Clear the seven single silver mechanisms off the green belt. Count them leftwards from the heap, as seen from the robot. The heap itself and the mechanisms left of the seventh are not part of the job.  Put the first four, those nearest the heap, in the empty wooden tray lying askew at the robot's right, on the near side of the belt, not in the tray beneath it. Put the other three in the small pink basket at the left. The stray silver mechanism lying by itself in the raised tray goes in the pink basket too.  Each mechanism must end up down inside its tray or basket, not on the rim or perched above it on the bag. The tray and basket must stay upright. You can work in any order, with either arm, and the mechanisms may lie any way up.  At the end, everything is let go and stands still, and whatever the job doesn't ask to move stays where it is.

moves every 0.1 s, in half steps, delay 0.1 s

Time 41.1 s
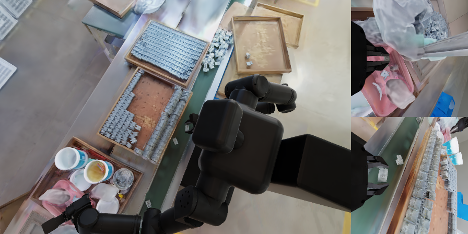C574 R523767310430572495500508600047e636686323 L370746188450580467445500583015e479702189

R618496589501532494490 L539486499501510497500
R622496592501532494490e540388461 L556494499501514497500
R625498592500532496490e527400460 L578500497501516497500
R623498593500534496490 L595502498501518497500
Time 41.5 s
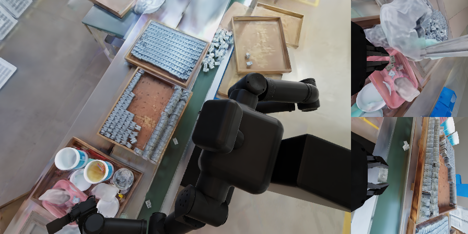C574 R542765326431572509521508597047e644668318 L379745189449581472451500587015e485704184

R623498593501532494490 L603504495501520497500
R620496593502532496490 L606506496500522496500e590520463
R620496593502532496490e503448498 L606506496500522496500e590514466
R619494594501532497490e504456510 L606508501501522494500
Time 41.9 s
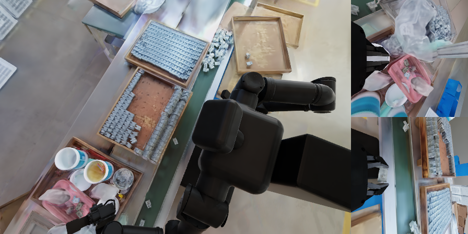C574 R569764348437572527547508588047e646653312 L402745189447583482467499594015e505708175

R618494592501532497490 L607510498500524496500
R617492590502534496490 L608510500500524496500
R617492590501534497490 L610514500499524494500
R615490591501536497490e502482518 L609516501499524494500
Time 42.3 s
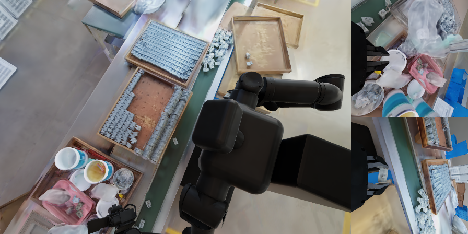C574 R589763364444573540565508576047e646648312 L421747190447585491482499598015e521708169

R614490594502536496490e501484525 L608518500499524494500
R611492589501534497490 L606520501499526494500
R612490591501536497490 L606520501499524494500
R613490592501536497490 L607522502499524494500e596438474
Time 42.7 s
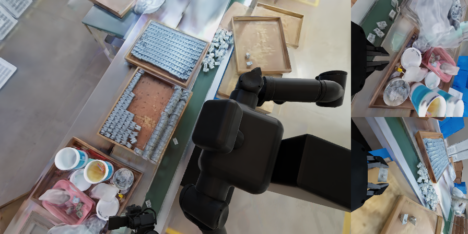C574 R616761385460574555585508552047e646646315 L444752192450587502503499600015e543701165

R610490592499534498490 L606522505498522492500e592428474
R609490593500534500490 L606522505495520491500
R607490594502534499490 L589516507499516494500
R609490593501532497490 L577514507499512494500
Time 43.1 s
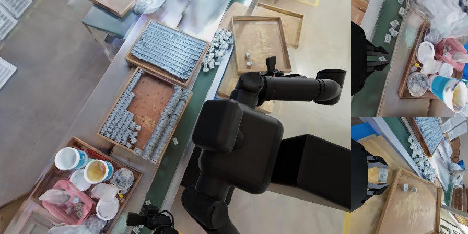C574 R639759404476574563596508528047e646649320 L463755193454588509517499598015e559690162

R598490587502528499490 L554510504498508497500
R590490581502526499490 L539506506500506496500
R563494557500520500490 L521502504
R541494540500512500490 L507500500
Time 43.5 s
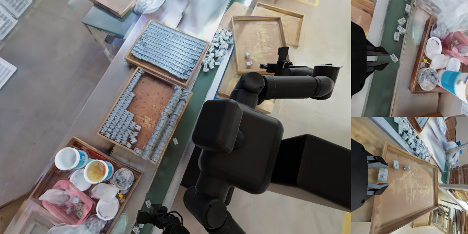C574 R657757419488574566599507509047e646653326 L471757194456589509521500598015e565683162

R518498517
R504500507
hold
hold
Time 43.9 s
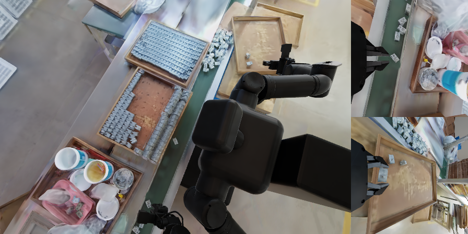C574 R660757422490574567599507507047e646654329 L471757194457590510521500598015e565683162

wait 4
R497512514 L488512503500500500513
R496526528502502499490 L475522506500500500513
R493550530 L459538509501502502509
R493570523500498500490 L448550511
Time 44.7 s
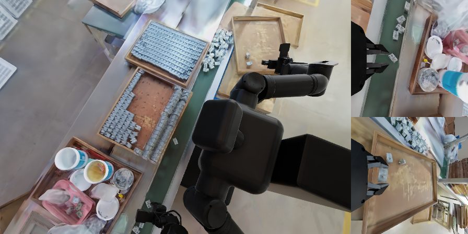C574 R660762426491574567600507506047e644659333 L467761194456589509522500598027e561687162

R493564523 L458548512
R494550525 L469542510
R495536522 L483534506
R494528518 L490528506
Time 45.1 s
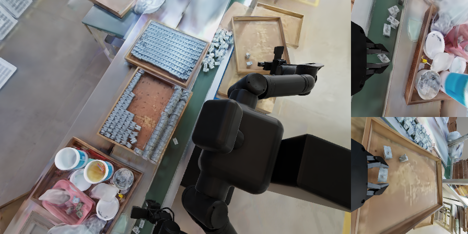C574 R659772430490574567600507507047e642669338 L461769196456589510522500598027e555692161

R496514509 L495516503
R499506503 L497506502
hold
hold
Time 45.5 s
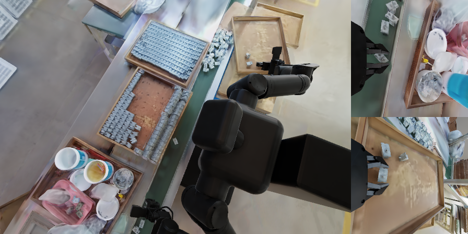C574 R658775431490574567600507507047e640672340 L460771196456589510522500598027e553693162

hold
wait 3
R500500500500500500515 L500500500499500498472
R500500500500500500515 L500500500499500498472
R500500500500500500513 L500500500500500500483
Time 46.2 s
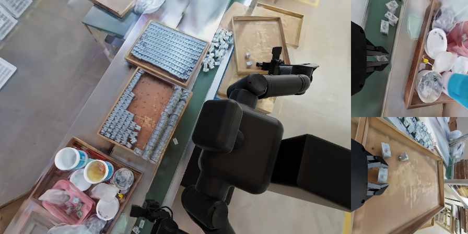C574 R658775431490574567599507507058e640672340 L459771196456589510522500598006e553693162

L502500499500500500495
L502500499500500500495
L502500499500500500495
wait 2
R501484490 L504490500
R503468482 L506482499
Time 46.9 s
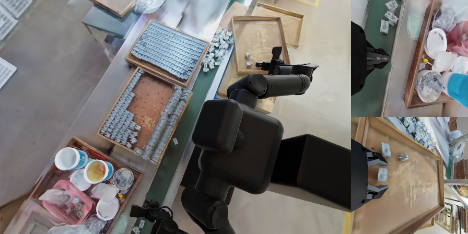C574 R657774431489574566599507508061e641670338 L460771196456589510522500597006e553693161

R509452473 L511466498
R509442469 L515456498
R487458459500490500500 L510456496
R465476454502478499500 L504462495
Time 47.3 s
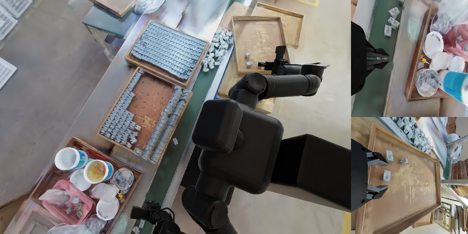C574 R657765425488574567599507511061e644662332 L462764196457589510522500597006e555691161

R433488433503470501500 L481466493
R414490414503466501500 L463468490
R403494403501466502500 L438458487500500504495
R397494401501466502500e503472444 L427452484
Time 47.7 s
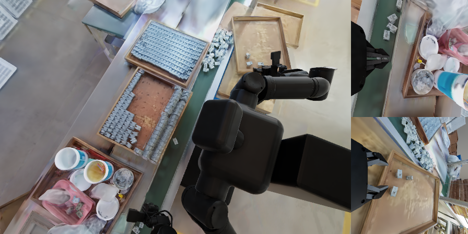C574 R640763409472572563593506535061e646655324 L457757194457590510523499597006e549692160

R394494401501466502500e502476450 L416446481499498506495
R396492404501466502500 L411444482499498506495
R396494404501466502500 L410442483501498506495e414470464
R396496404501468502500 L411442482501498506495e417450457
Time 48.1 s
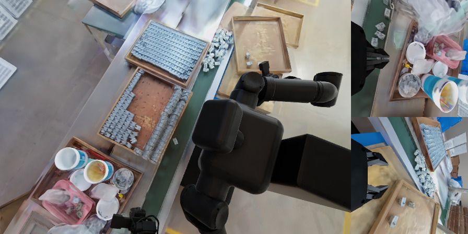C574 R618762389455571555581506559061e646650316 L440746191454588511521499598006e534693156

R395498402501468502500 L414452478500498504495
R394498403502466503500 L410458483500498504495
R394498403500466504500e500490512 L403468487501498506495
R395498405500466504500e501494521 L400480491502500508495e426462491
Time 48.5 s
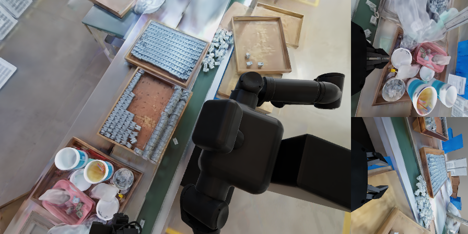C574 R596761369442569543563505577061e646648314 L422738187451587510520500598006e518684151

R393500402501464502500 L400490491501500506495e426460494
R394502403502464503500 L402496490499498506495
R392502404500462504500 L405498490500498507495
R391504407500462504500 L410500492
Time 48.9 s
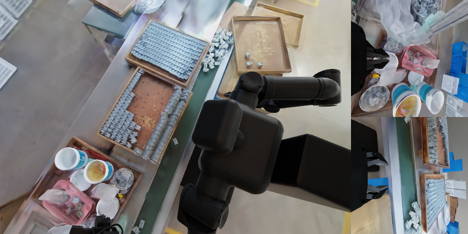C574 R574762349431568526539504592061e646650318 L402736186447584511520500598006e503676151

R390504405500462504500 L425500492499498503495
R390506405500460504500 L436498492
R389504407501460506500 L457500496501500502495
R387504408501460506500e487574517 L471498494
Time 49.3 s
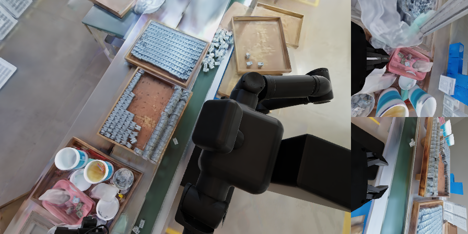C574 R553764329426567505510504599061e645660324 L389736185445583511519500598006e492668152

R386504406501460506500e481584514 L486500497
R385500409500460507500 L494498499
R386498406499460506500
R384498407501462506500
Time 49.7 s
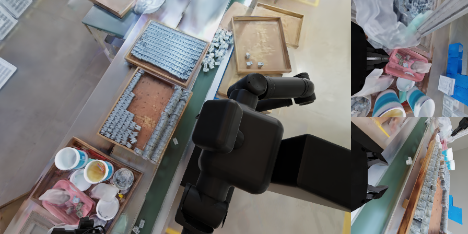C574 R531766309427566482479503598061e639678328 L387737184445583511519500598006e490666153

R390494413500466507500
R398492422499470506500e434600496
R424492446499480506500e447572490
R447492464499488506500
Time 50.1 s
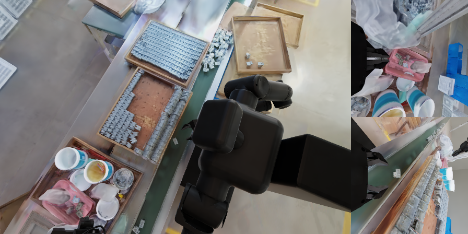C574 R512766293430563467459503591061e629695330 L387737184445583511519500598006e490666153

R479502485501494502500
R491498496
hold
hold
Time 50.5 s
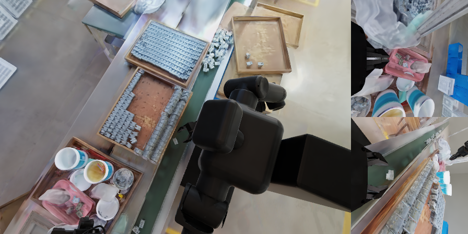C574 R510766291430563465456502590061e626700330 L387737184445583511519500598006e489667153

hold
R493508497 L486508511499508498495
R491514494 L473516521499516494495
R481524488 L453534534495528491495
R472530485 L439552557498536489495
R468530487502498499500 L445568555500526493495
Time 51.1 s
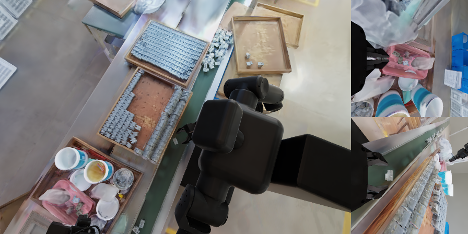C574 R507770289431563465456502590061e623703328 L381743188452586517535501594006e482672160

R472526489 L463584535498514492494
R478522490 L480582521498506492495
R482522490 L477554516
R486516492 L485540509
